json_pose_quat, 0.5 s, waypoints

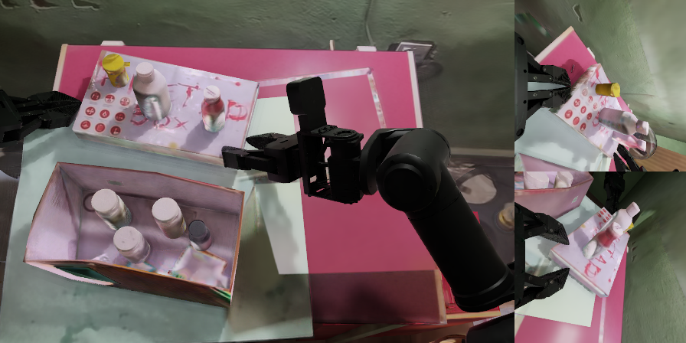R 511 42 59, 41 65 -64, 54 -74 -40, 52. L 584 344 50, 51 -66 -55, -79 -61 -1, 3. Camera 142 9 851, 38 -1 -93, 3 -100 2
{"right": {"position": [0.511, 0.042, 0.059], "rotation": [0.296, -0.883, -0.206, -0.301], "gripper": 0.052}, "left": {"position": [0.584, 0.344, 0.050], "rotation": [0.204, 0.789, -0.392, 0.427], "gripper": 0.003}}

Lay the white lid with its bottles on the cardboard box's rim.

{"right": {"position": [0.505, 0.058, 0.072], "rotation": [0.314, -0.876, -0.210, -0.301], "gripper": 0.049}, "left": {"position": [0.581, 0.326, 0.053], "rotation": [0.222, 0.777, -0.403, 0.430], "gripper": 0.005}}
